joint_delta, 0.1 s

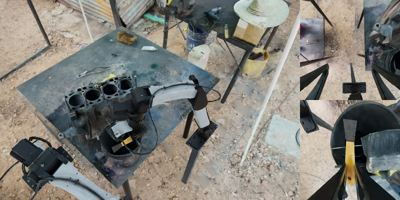R joints 59 109 115 -84 -3 -15, 193 33 215, 6 19 -98, 96 -27 1, 22. L joints 12 78 99 -84 6 10, 281 352 308, 47 0 -88, 0 -100 0, 98. Camera -174 332 1052, 41 -47 -78, -75 -66 0

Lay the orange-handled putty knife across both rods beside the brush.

R500493469521503505478
